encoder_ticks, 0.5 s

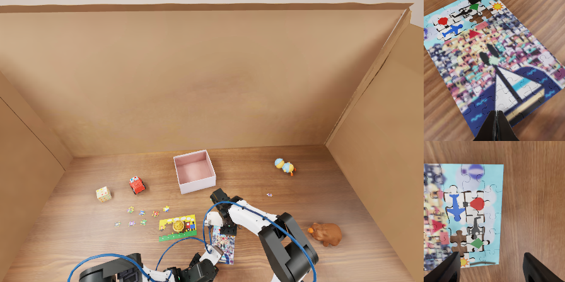R joints 30 98 55 -41 5 -51, 270 -114 38, 13 -3 -99, 98 -17 13, 49. L joints -72 95 20 28 -20 -18, 151 -41 15, 51 -51 -69, -71 -70 -1, 2. Camera -47 -32 909, 70 -3 -72, -6 -100 -1
2385,3168,2678,1580,2105,1463,49,1228,3125,2273,2366,1825,1838,2

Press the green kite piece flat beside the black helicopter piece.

2383,3178,2674,1585,2106,1464,50,1227,3123,2282,2339,1825,1837,3
